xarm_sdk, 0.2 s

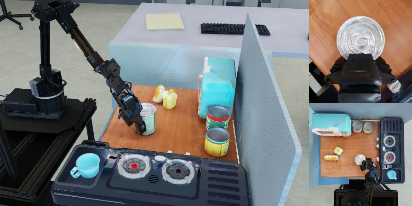R 304 -80 35, 20 22 -95, 76 -65 1, 47. Camera 462 -796 598, -11 83 -55, 99 13 -1
arm.set_servo_cartesian([303.9, -80.2, 34.8, 179.6, -17.3, 49.4])
arm.set_gripper_position(835)

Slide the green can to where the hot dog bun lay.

arm.set_servo_cartesian([318.6, -59.5, 34.7, 179.2, -17.0, 51.0])
arm.set_gripper_position(850)
